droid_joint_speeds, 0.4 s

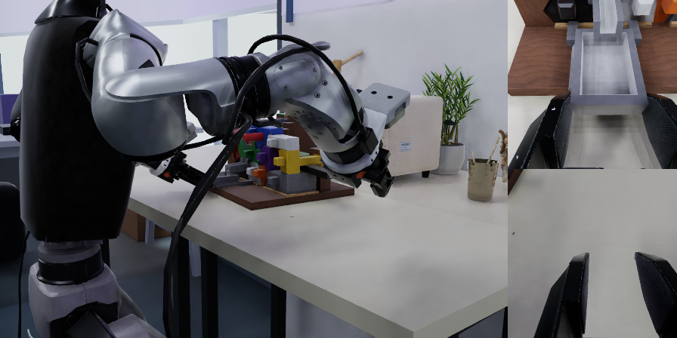R joints 24 -66 -43 -15 61 49 33, 235 -301 98, 74 34 -59, 26 -94 -22, 34. L joints 8 50 -30 -43 -51 22 47, 243 136 24, 86 -7 -51, -9 -100 -1, 48. Camera -232 -733 236, 55 81 -19, 83 -56 0

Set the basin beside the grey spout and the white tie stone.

[0.00, 0.00, 0.00, 0.00, 0.00, 0.00, 0.00, 0.59, -0.09, -0.03, 0.00, 0.05, -0.05, 0.04, 0.01, 0.58]
